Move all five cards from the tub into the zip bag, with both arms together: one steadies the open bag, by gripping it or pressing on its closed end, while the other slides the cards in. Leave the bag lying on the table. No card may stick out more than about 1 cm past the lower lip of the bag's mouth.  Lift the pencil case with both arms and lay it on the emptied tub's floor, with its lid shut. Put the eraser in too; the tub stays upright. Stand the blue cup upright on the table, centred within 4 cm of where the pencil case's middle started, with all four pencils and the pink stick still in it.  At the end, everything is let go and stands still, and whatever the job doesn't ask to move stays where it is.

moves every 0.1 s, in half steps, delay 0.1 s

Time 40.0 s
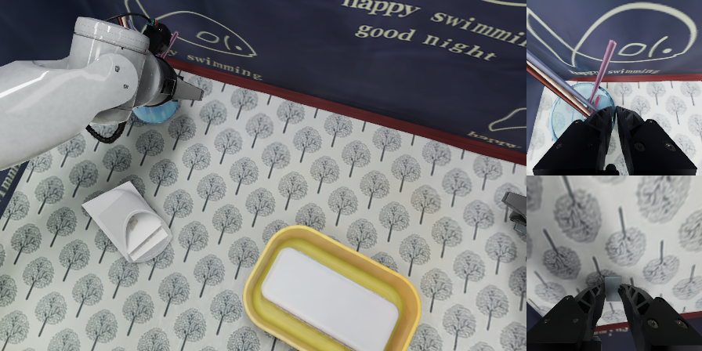C573 R607689286512598516416501554024e587590204 L459672340507591541596505472003e397594265

R470410496 L575450479503512500498
R451390493 L601460472503516500498
R416412485 L624478460503520500498
R391444475 L626486461503520500498
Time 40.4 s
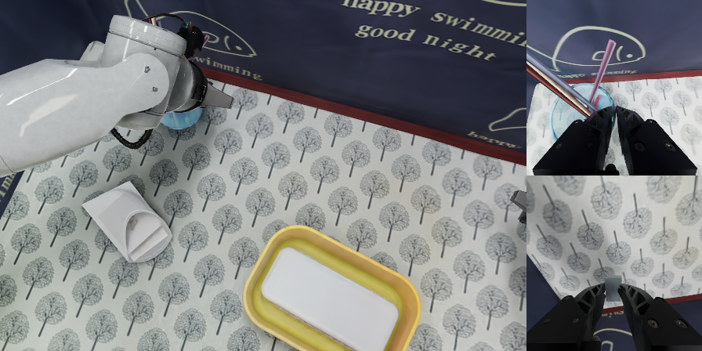C573 R599672283513598517417501555024e590584198 L477666334511591540593505463003e404593267

R372478464 L627490457501522498498e570520516
R374490461 L624492460503520500498e572524513
R372498457 L624496457501520498498
R372498457e501514498 L627496457501522498498
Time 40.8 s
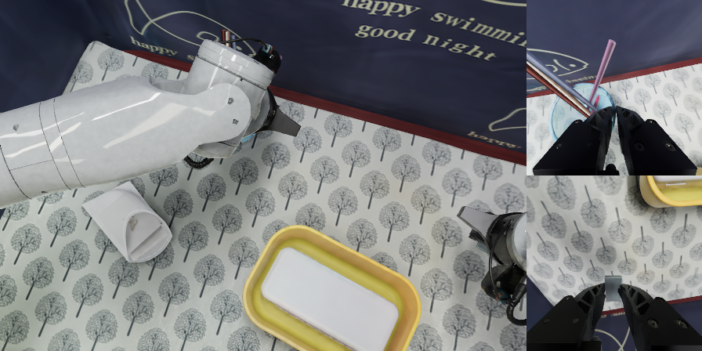C573 R575670275512598517417501555024e591582193 L503666324517591538586505450003e419595270

R372498457e498518509 L623494461503520500498
R369500457 L624496460503520500498
R371500455 L622498459500520500498
R371500455 L621500460500520500498
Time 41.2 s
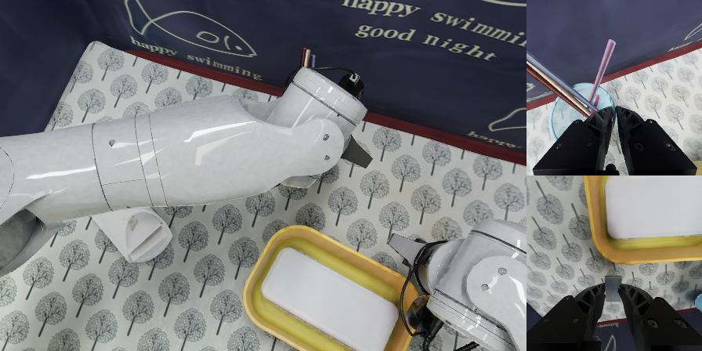C573 R551670266512598518417501555024e590584197 L528666315523591535578504437003e438597270

R371502455 L620498462503520500498e604510472
R371506455 L621500460503518500498
R396536463 L612508462500516500498
R421566471 L597516471500514500498
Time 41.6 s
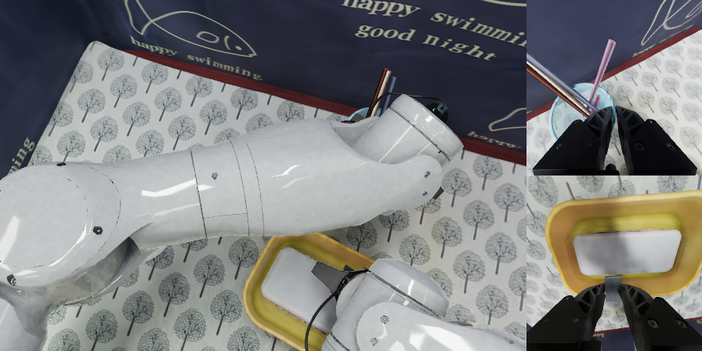C573 R528672259512598518416500555024e585586208 L553666305529591531568504426003e457598264

R460566480 L553528489
R483550489 L524534499
R497524497500500500518 L505522507
R497510497500500500518 L502506504
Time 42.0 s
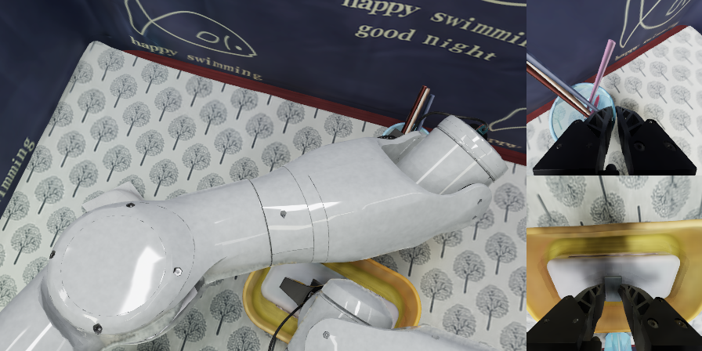C573 R523682256512598518416500554027e581590214 L561672303529591530566504425003e468599257

R497502500500500500513e495484509 L499500504
R497502500e494482511
R499472504 Le500484503
R499446502 Le500482503
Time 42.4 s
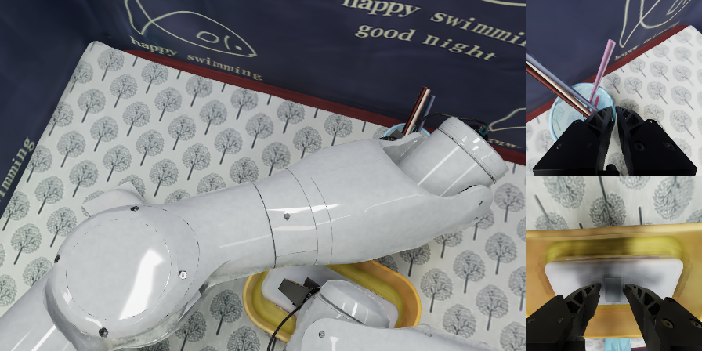C573 R523681255512598517416501554040e581587214 L561672303530591530566504425003e469599257

R507412501 L497500503
R517392496 L496500502
R548406485
R577430473
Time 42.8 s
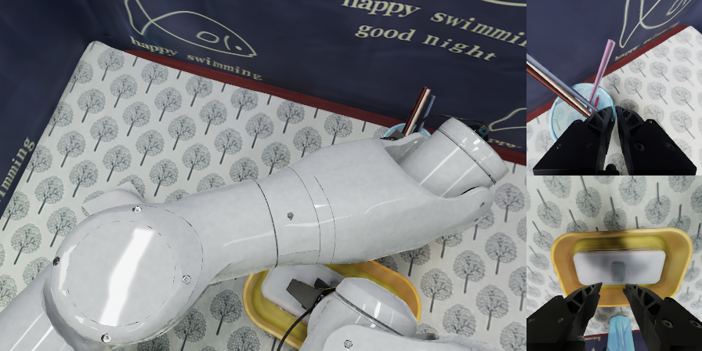C573 R527664254512598517415501553040e586581206 L561672303530590531566504425003e469597257

R571458471e539472403
R549472478e523478428
R523484488
R507494495
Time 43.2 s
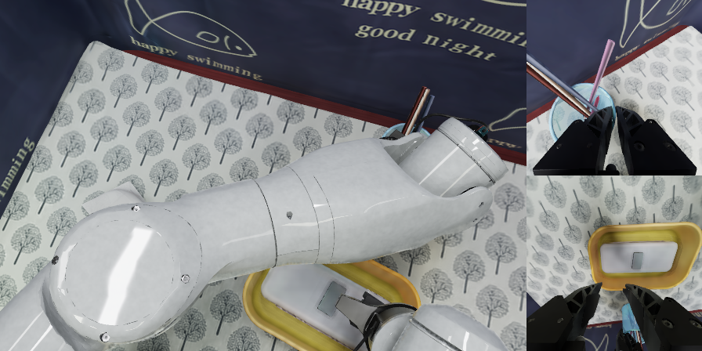C573 R539657249512598518416501554040e591578192 L561672304529590531566504425003e469597257

R497500497
R496500499
R496500499
R496500499
hold
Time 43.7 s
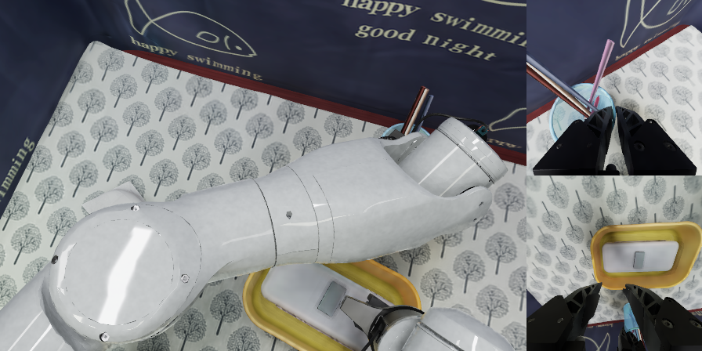C573 R539657249512598518416501554040e592577191 L561672304529590531566505425003e469597257

hold
hold
hold
L502500501500500500526
L502500501500500500526
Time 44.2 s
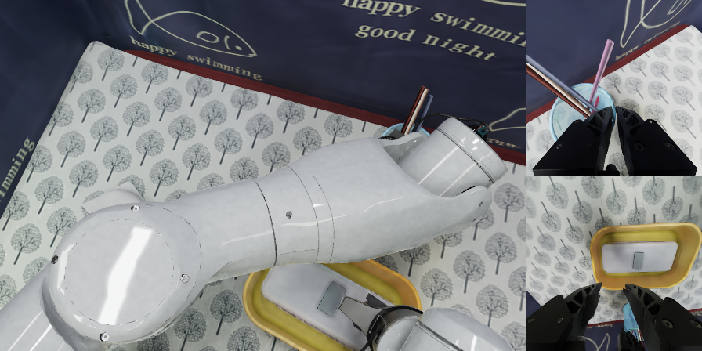C573 R538657249512598518416500554040e592577191 L560672304529591531566505425009e469597257

L504498498501500498519
L507498495
L498480493
L489460491
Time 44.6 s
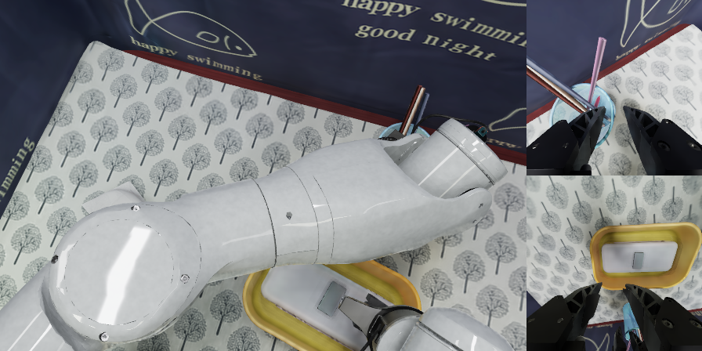C573 R538657249512598518416500554040e592577191 L560672303529591531566505425028e467596259

L478442479
L471436469e448460535
L456442453e433460538
L441452449
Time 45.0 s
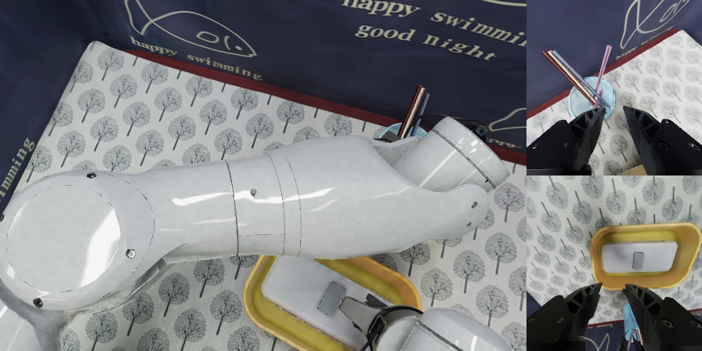C573 R538657249512598518416500554040e592577191 L553661298529591531567505425028e458592264

L450468454
L468474463
L487486481
L497492495
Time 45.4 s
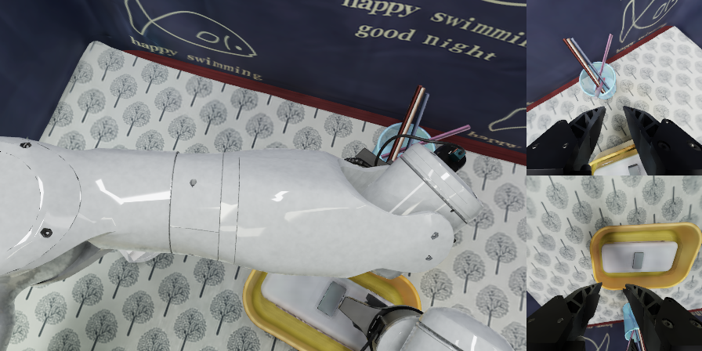C573 R538657249512598518416500554040e592577191 L545656291529590531566505425028e449588268

hold
hold
hold
hold
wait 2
